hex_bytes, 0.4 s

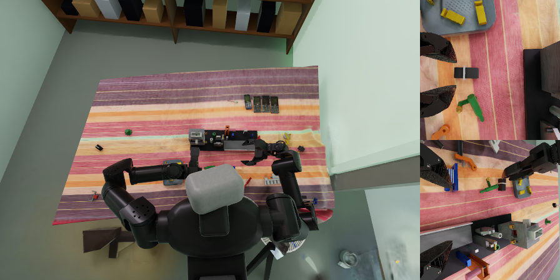R 163 1168 280, -72 69 10, 13 0 99, 92. L -99 1236 174, 1 99 12, 100 0 -6, 41. Camera 1286, -1 96 30, 100 2 0

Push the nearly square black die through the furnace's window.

80080080080080080000080E7FE8D57FE8077FC8A5
